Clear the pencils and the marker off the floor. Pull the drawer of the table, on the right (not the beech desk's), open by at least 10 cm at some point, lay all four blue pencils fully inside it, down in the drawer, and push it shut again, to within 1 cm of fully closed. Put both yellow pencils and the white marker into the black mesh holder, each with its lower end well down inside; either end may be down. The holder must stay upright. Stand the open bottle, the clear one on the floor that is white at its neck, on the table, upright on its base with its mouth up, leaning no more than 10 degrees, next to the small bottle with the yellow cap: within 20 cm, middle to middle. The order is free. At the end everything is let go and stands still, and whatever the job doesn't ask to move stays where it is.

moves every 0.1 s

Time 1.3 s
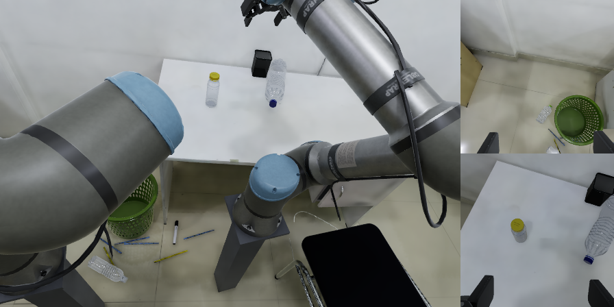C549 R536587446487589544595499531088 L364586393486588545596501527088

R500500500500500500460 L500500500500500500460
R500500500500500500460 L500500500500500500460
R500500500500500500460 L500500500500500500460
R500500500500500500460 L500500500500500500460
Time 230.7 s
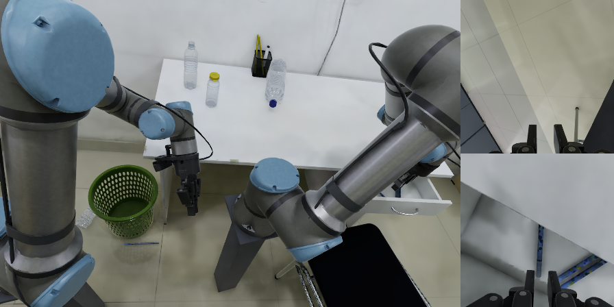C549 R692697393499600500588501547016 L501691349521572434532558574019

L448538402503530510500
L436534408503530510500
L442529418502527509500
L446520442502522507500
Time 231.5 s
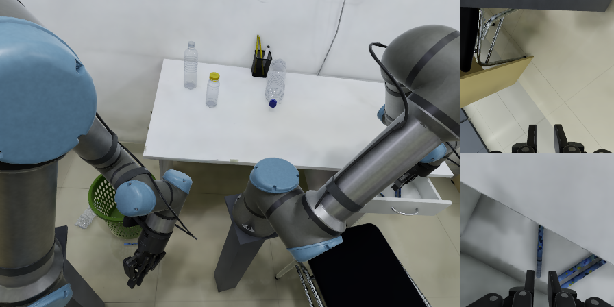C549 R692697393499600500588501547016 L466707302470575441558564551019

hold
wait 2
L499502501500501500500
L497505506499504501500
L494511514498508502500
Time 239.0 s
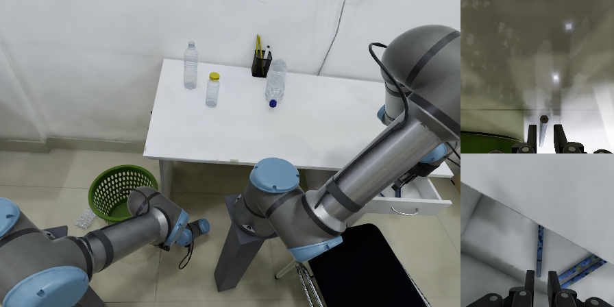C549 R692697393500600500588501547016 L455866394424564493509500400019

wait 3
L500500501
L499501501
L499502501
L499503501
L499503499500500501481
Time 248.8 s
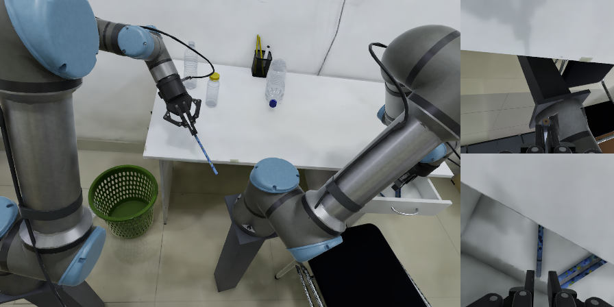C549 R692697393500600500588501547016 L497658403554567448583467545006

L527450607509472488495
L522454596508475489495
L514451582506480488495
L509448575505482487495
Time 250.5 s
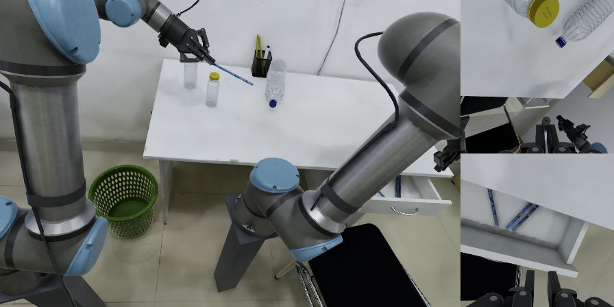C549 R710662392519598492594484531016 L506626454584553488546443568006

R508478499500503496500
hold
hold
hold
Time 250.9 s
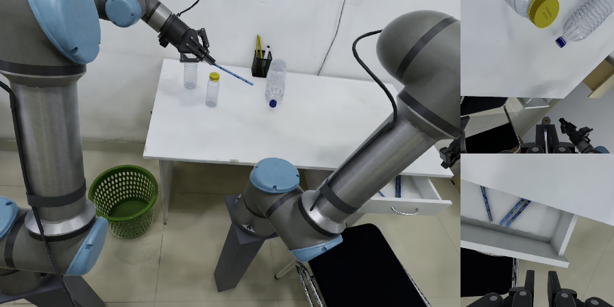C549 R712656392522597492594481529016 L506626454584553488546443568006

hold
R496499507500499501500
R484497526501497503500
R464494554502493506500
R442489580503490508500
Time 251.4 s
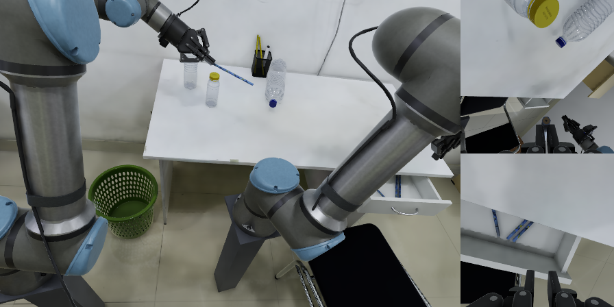C549 R704655404518598494593485534016 L506626454584553488546443568006

R419485598503488511500
R395483605503486513500
R426488569502490509500
R412485565500489510500
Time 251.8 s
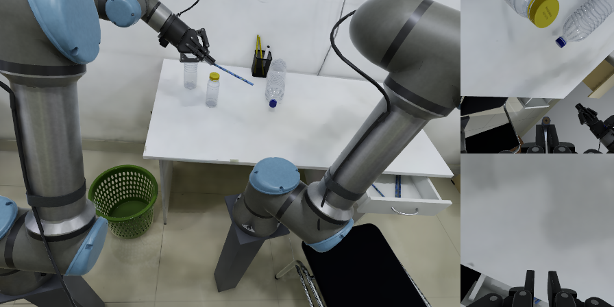C549 R674650435505600499588496547016 L506626454584553488546443568006

R388481566498488513500
R399482559499489512500
R392480546498489512500
R373477536495488513500
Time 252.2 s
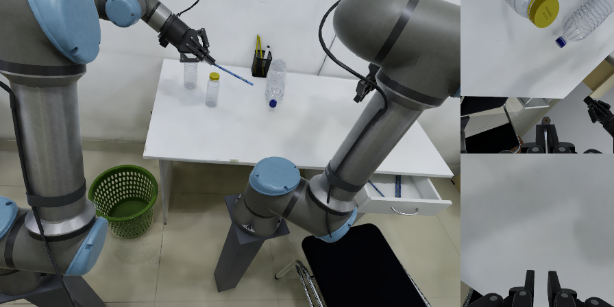C549 R636643455490599496580510559016 L506626454584553488546443568006

R386480531495489511500
R389479515493489510500
R379476501491488510500
R392477501492489509500
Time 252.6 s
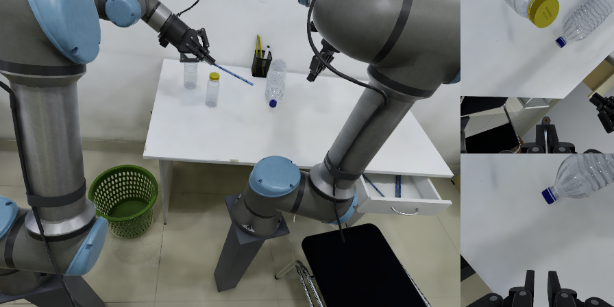C549 R591635462478596485568526569016 L506626454584553488546443568006

R402477488492491508500
R402476477490490507500
R375468464487487508500
R398472458487489506500
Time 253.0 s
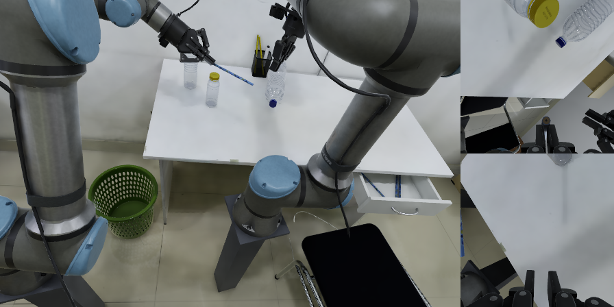C549 R553625453472591469555541573016 L506626454584553488546443568006

R421476459489491504500
R444482466492494502500
R467489478495496501500
R486496490
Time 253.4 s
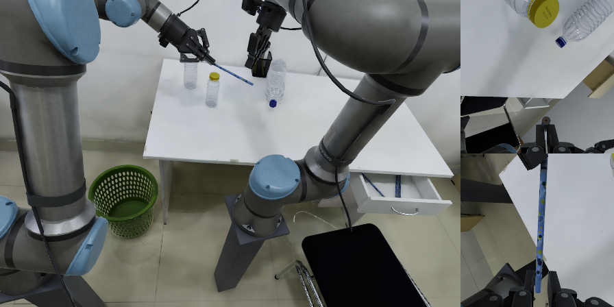C549 R534619442472587459548550572016 L506626454584553488546443568006

R497499497
hold
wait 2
R499504498500500500506
R499508496500500500506
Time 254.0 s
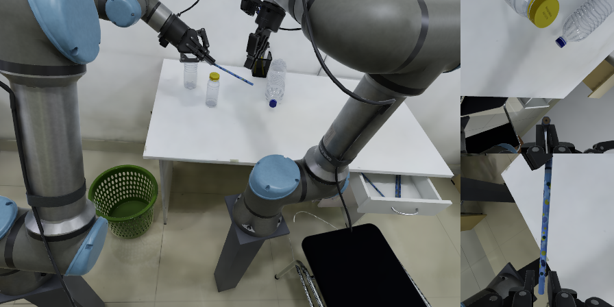C549 R534620442472587458548550572019 L506626454584553488546443568006

R499513494500500500506
R499513493
R498514493
R497513493
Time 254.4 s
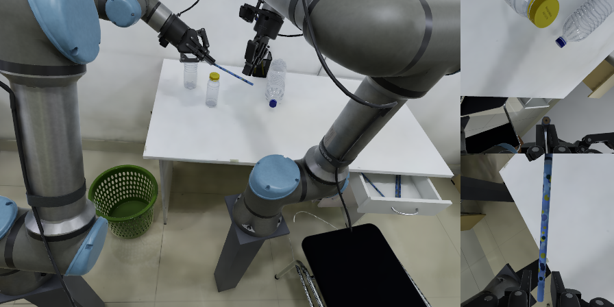C549 R533624439472587458548550572022 L506626454584553488546443568006

R497513494
R497513494
R497511495
R497509495
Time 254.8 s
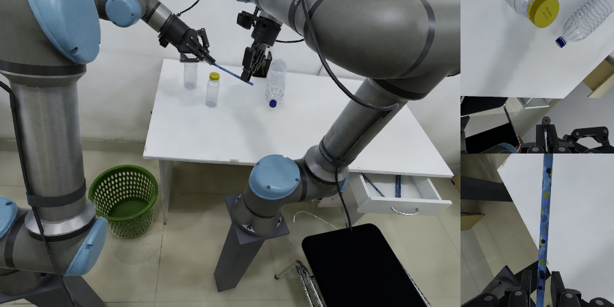C549 R532629437472587458548550572022 L506626454584553488546443568006

R498505497500500500478
R499503499500500500478
R499501500500500500478
R499501500500500500493
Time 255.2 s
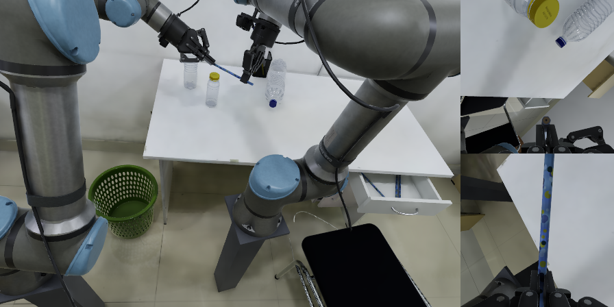C549 R532629437472587458548550572007 L506626454584553488546443568005

R499501500500500500493 L500501501500500500514
R500500500500500500493 L500501501500500500513
L500500500500500500513
hold
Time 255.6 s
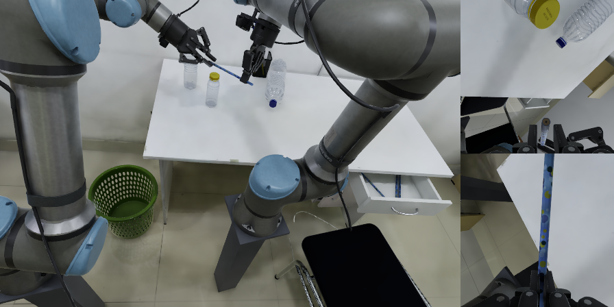C549 R532630437472587458548550572007 L506626454584553488546443568019

R500499500 L497496500
R500497500 L494492501
R500497500 L494492501
R500494500 L494490501
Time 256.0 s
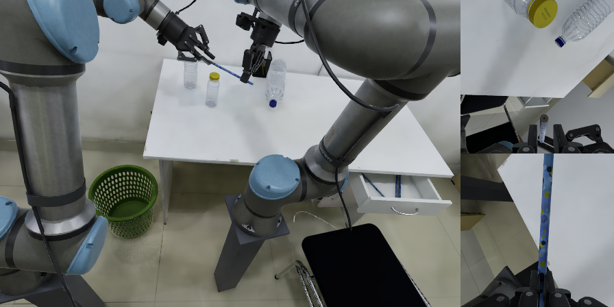C549 R532629437472586458548550572007 L505625454584553488546443568019

R500492500 L494488501
R500491501 L494487501
R500490501 L495486501
R500488500 L495485500
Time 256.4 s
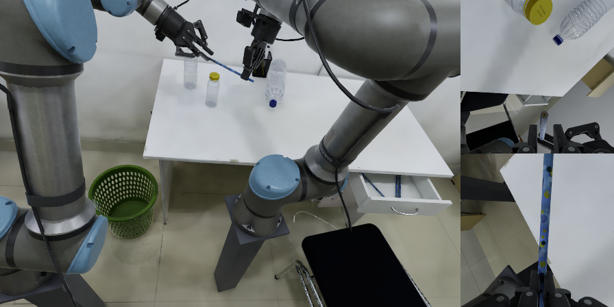C549 R532626437472586458548550572007 L503620454584553488546443568019

R500489500 L496487501
R500489500 L497487500
R500488501 L497486501
R500490500 L497488500
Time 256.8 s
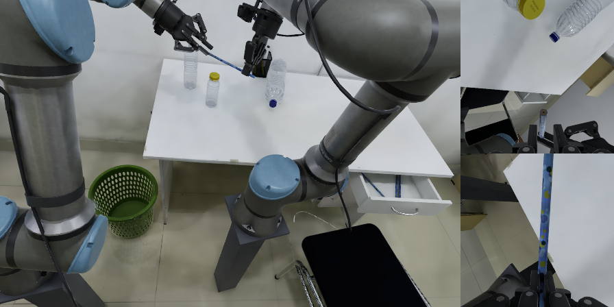C549 R532622437472586458548550572007 L502616454584553488546443568019

R500495500 L498494501
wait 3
R503501503500502500493
R513505510501506498493
R529512520501513495493
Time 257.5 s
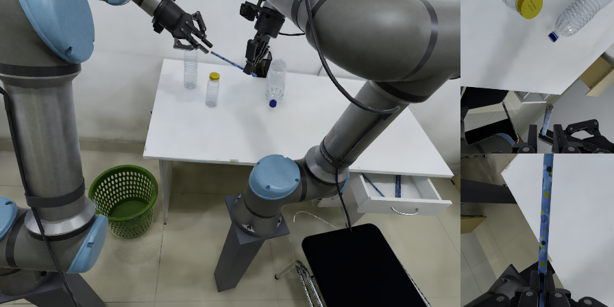C549 R533622438472587459550550571007 L502615455584553488546443568019

R547520529502521492493
R564527534501528490493
R581532536502533488493
R598537533501538486493
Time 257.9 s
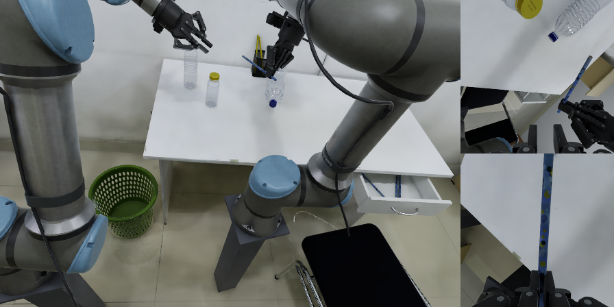C549 R554630449471591470575541552007 L502615455584553488546443568019

R614540525501542485493
R627543513500546485493
R637544498499549485493
R643545481498551484493
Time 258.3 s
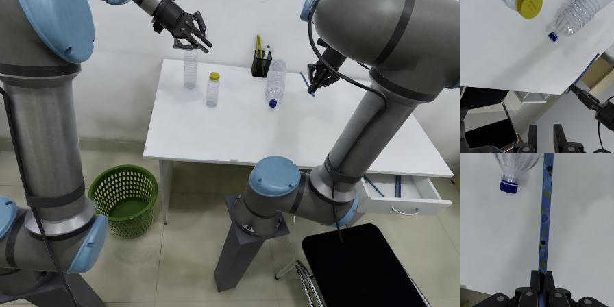C549 R605647454478597487598521494007 L502615455584553488546443568019

R645545462498552484493
R592529470499533490493
R588528458499533491493
R593530445498536490493
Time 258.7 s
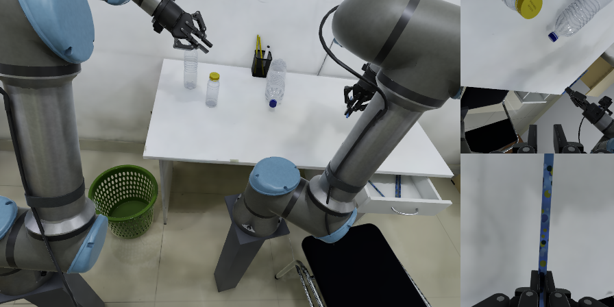C549 R643658441488599494585507448007 L502615455584553488546443568019

R583527449498532491493
R572525444498530492493
R571525434498531492493
R589532407497541489493
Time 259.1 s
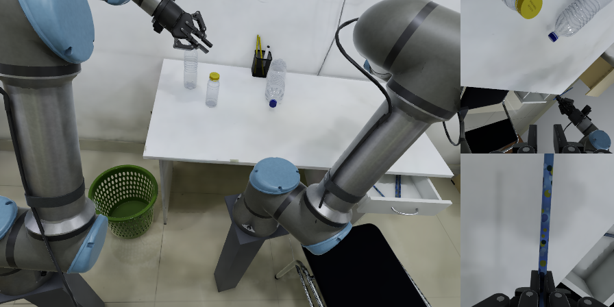C549 R673668417498600495556497417007 L502615455584553488546443568019

R570527413497535491493
R553522424498530492493
R536517441498522495493
R521511463499514496493
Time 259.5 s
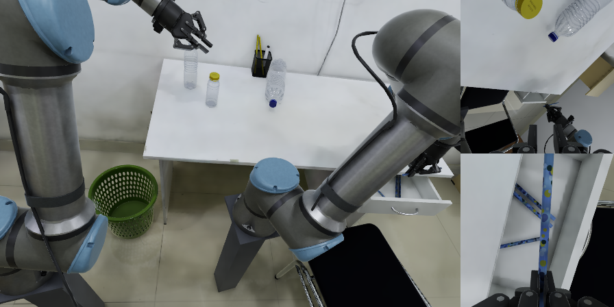C549 R691675393505600492525491404007 L502615455584553488546443568019

R508506483499506499493
R503502496
hold
hold
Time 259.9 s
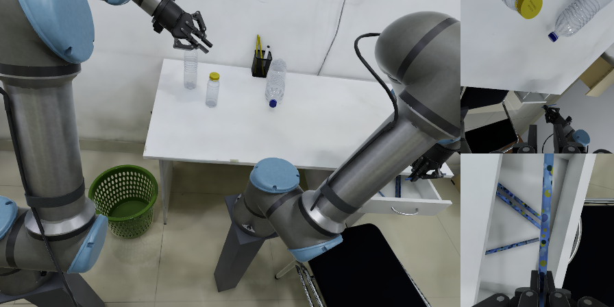C549 R693676389505599491520490402007 L502615455584553488546443568019

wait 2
R501505500501499501493
R502510501502499501493
R503515502503499502493
R503516502503499501493
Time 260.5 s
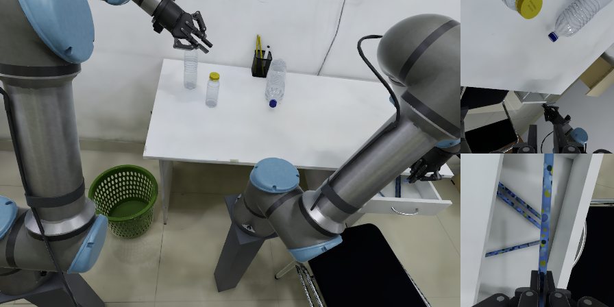C549 R694680389504600493521493402007 L502615455584553488546443568019

R502517501503499502493
R502515502503498501493
R502516501503499502493
R503515502503498502493
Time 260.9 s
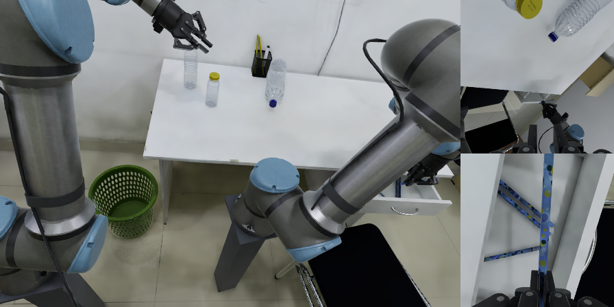C549 R694685390502600497523497403007 L502615455584553488546443568019

R502517501503499502493
R502516502503499501493
R501516501
R499517500
